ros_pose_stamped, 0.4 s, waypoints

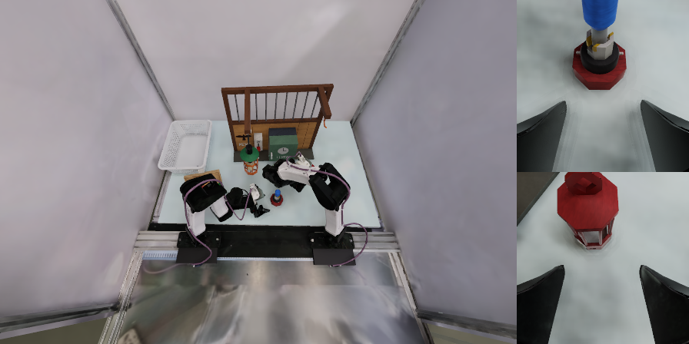R 294 -179 88, 51 -71 -49, -81 -59 2, 82. L 185 -4 25, 26 -92 -29, -96 -28 4, 84. Camera -180 7 961, 50 2 -86, 1 -100 -2
right_pose: {position: {x: 0.2940, y: -0.1794, z: 0.0883}, orientation: {x: 0.771, y: -0.385, z: 0.447, w: 0.239}}
right_gripper: {position: 0.0824}
left_pose: {position: {x: 0.1848, y: -0.0038, z: 0.0253}, orientation: {x: 0.650, y: -0.471, z: 0.469, w: 0.369}}
left_gripper: {position: 0.0841}

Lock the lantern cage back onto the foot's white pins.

right_pose: {position: {x: 0.3113, y: -0.1895, z: 0.1071}, orientation: {x: 0.736, y: -0.366, z: 0.512, w: 0.250}}
right_gripper: {position: 0.0831}
left_pose: {position: {x: 0.1928, y: -0.0126, z: 0.0391}, orientation: {x: 0.629, y: -0.472, z: 0.495, w: 0.370}}
left_gripper: {position: 0.0846}
